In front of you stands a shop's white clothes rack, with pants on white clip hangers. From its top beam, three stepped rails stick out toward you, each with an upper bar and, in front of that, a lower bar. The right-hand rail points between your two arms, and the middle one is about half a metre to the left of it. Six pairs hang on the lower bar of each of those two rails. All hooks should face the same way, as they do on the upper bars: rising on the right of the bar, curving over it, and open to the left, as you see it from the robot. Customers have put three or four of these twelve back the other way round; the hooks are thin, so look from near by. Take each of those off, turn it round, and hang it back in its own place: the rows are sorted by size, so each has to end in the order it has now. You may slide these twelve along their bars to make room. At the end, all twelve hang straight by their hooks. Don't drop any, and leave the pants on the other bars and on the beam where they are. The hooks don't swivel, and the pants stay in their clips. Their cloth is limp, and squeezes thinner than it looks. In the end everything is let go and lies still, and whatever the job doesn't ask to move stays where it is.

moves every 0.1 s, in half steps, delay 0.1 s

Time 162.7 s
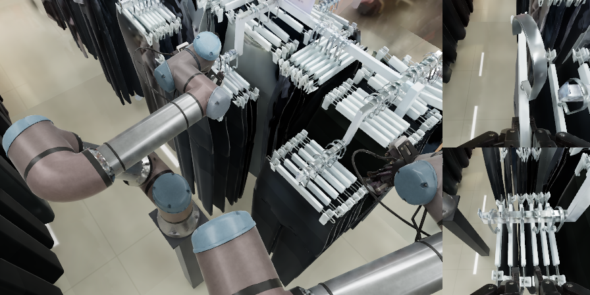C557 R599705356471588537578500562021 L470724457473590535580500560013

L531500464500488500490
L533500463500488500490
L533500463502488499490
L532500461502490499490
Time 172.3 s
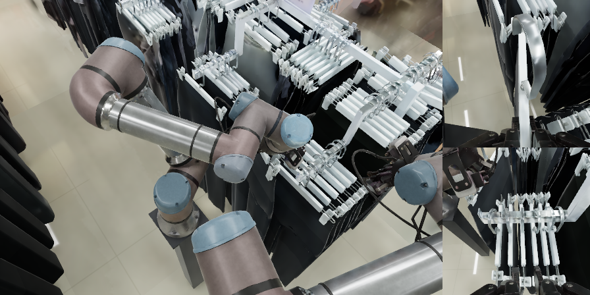C557 R599705356471588537578500562021 L531729397484589542594500535013

L481502545
L479504546
L479504546500496500490
L478504547500494500490
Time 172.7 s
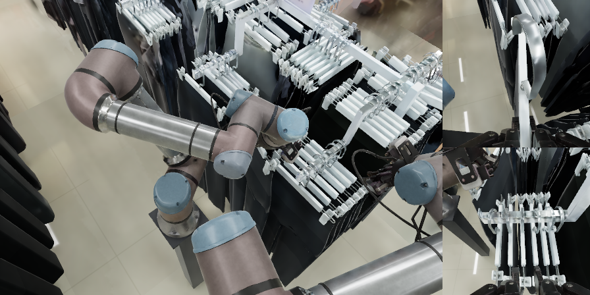C557 R599705356471588537578500562021 L529730402484589542593500536013

L478504547
L477504545
L483502537
L483506537501496502490
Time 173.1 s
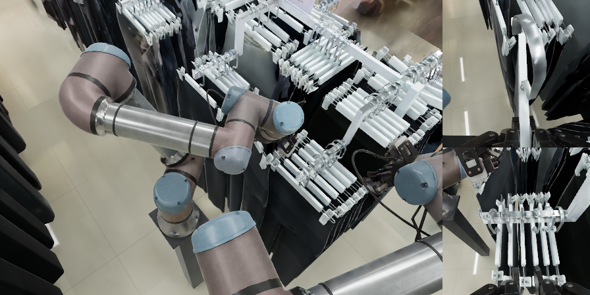C557 R599705356471588537578500562021 L527730408483589542593500538013

L483510537
L481514538501494502490
L481516541
L479518542
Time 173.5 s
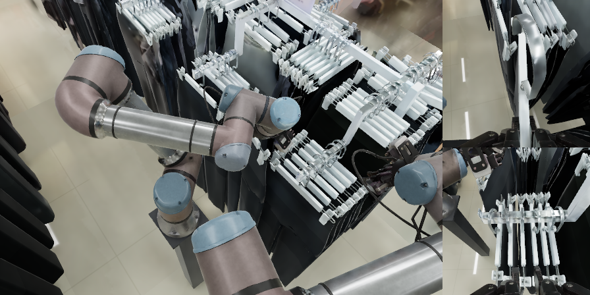C557 R599705356471588537578500562021 L525731412482589542592500539013

L480518543502494499490
L480518543
L480516543
L480516543500494500490
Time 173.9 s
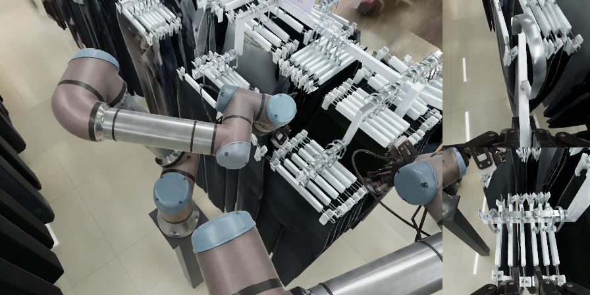C557 R599705356471588537578500562021 L522733417481589542591500541013

L480516543
L480516543500494500490
L480516543
L480516543501494502490
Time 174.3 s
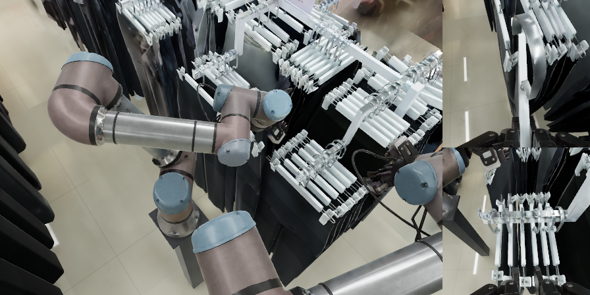C557 R599705356471588537578500562021 L520735422481589542590500543013

L481516545501494502490
L479516546501494502490
L481516545500494500490
L479512546500494500490
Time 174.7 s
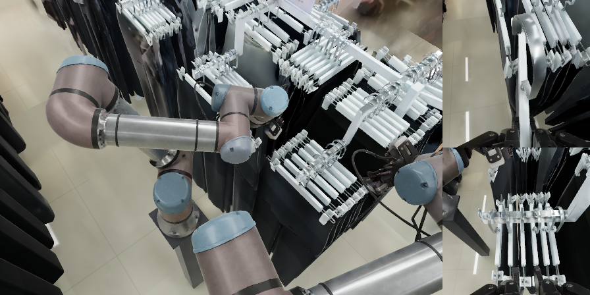C557 R599705356471588537578500562021 L518737427479588542589500545013

L479510546500494500490
L479506546500494500490
L479504546500492500490
L481502548500492500490
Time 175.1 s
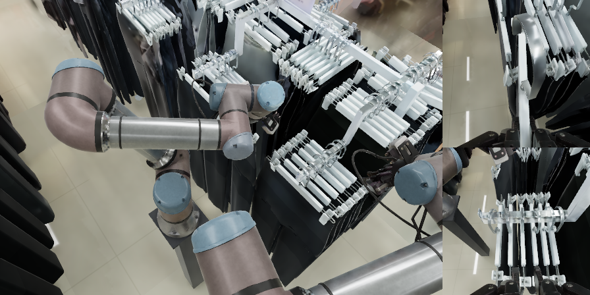C557 R599705356471588537578500562021 L516738432478588541588500547013

L481502548500492500490
L481500548500492500490
L482500547500494500490
L482498547500492500490
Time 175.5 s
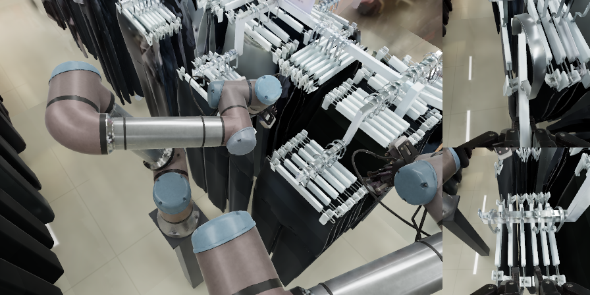C557 R599705356471588537578500562021 L513739438477588541587500550013

L482498547500492500490
L482498547500492500490
L483498548500492500490
L483498548500492500490
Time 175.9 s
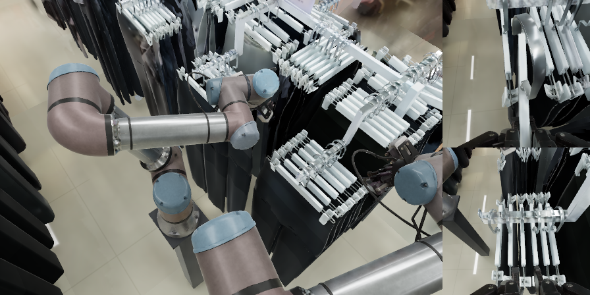C557 R599705356471588537578500562021 L511739443476588540585500552013

L483498548500492500490
L483498548500492500490
L483498548500492500490
L483498548500492500490
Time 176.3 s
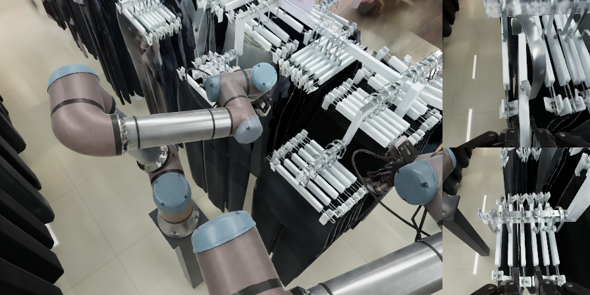C557 R599705356471588537578500562021 L509739449474588539584500555013

L483498548500492500490
L483498548500490500490
L483498548500490500490
L481498548500490500490
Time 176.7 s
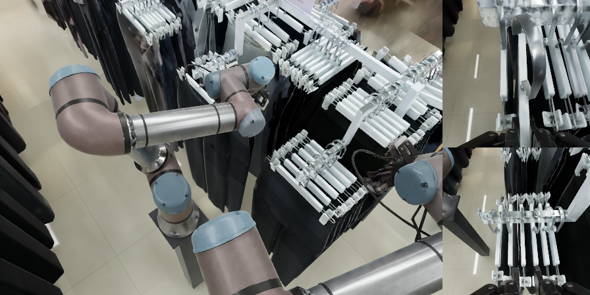C557 R599705356471588537578500562021 L507739454473588538582500557013

L481498548500492500490
L482498547502492499490
L486498537502494499490
L485500536
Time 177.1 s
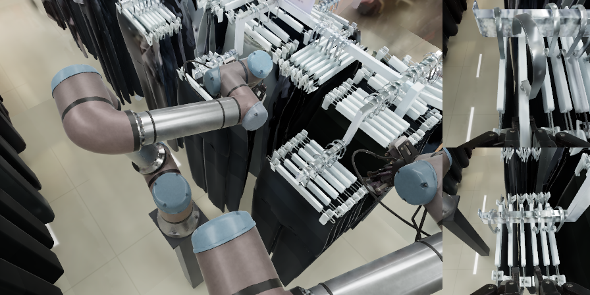C557 R599705356471588537578500562021 L505739460472588537580500560013

L484500531
L482502531
L482502528
L481502526
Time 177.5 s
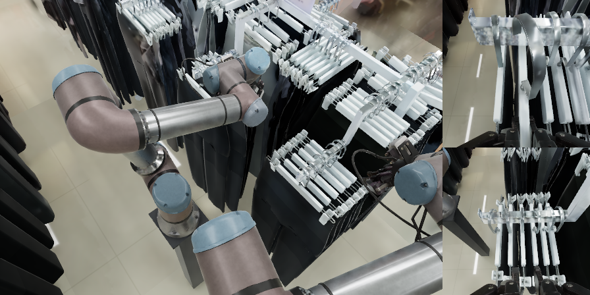C557 R599705356471588537578500562021 L503739464471588537579500561013

L483502522
L484500520
L486502519
L487502517
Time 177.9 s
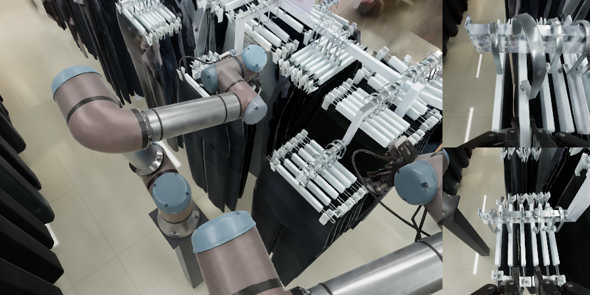C557 R599705356471588537578500562021 L501739466471588537579500561013

L486502516
L488502515
L490500514
L490500511
